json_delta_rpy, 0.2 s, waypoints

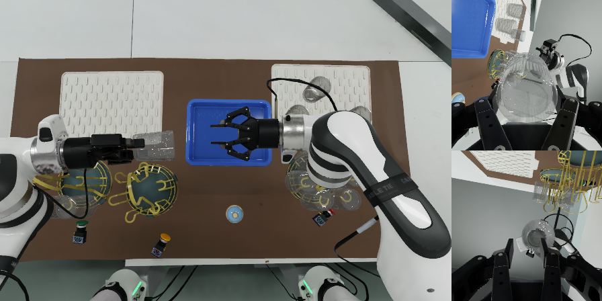R 557 16 292, 3 97 -23, -98 -1 -17, 40. L 518 195 312, 10 -97 -24, 24 -21 95, 69. Camera 449 -1 856, 12 -2 -99, -1 -100 2

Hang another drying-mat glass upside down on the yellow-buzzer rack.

{"right": {"position": {"x": 4.6, "y": -42.4, "z": -25.7}, "rotation": {"roll": -9.8, "pitch": -0.1, "yaw": 2.0}}, "left": {"position": {"x": -43.9, "y": 2.6, "z": -2.4}, "rotation": {"roll": 9.8, "pitch": 2.6, "yaw": 2.2}, "grip": 0.32}}
